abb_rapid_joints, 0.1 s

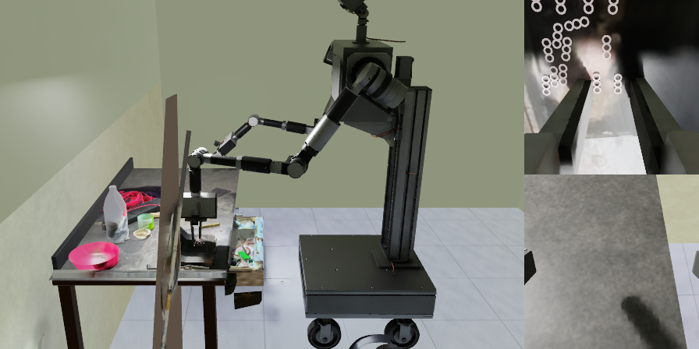R joints 111 -78 -88 -78 15 51 -6, 716 -412 73, 74 0 -67, 0 -100 0, 82. L joints -123 -95 103 -59 -3 91 -105, 694 363 29, 3 -1 -100, 100 4 3, 19. Torso joints 530. Base. Camera 441 2038 881, 1 -94 -34, -100 -1 0
T_ROB_R: MoveAbsJ [110.5,-77.8,-87.8,-78.0,15.0,51.4,-5.7], vmax, fine, tool0;
T_ROB_R: g_MoveTo 82.0;
T_ROB_L: MoveAbsJ [-123.2,-94.7,102.6,-59.2,-3.1,91.0,-105.3], vmax, fine, tool0;
T_ROB_L: g_MoveTo 18.8;
Set_torso [530.0];
Set_base [0.0,0.0,0.0];

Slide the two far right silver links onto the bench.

T_ROB_L: MoveAbsJ [-123.2,-94.7,102.6,-59.2,-3.2,91.0,-105.3], vmax, fine, tool0;
T_ROB_L: g_MoveTo 13.5;
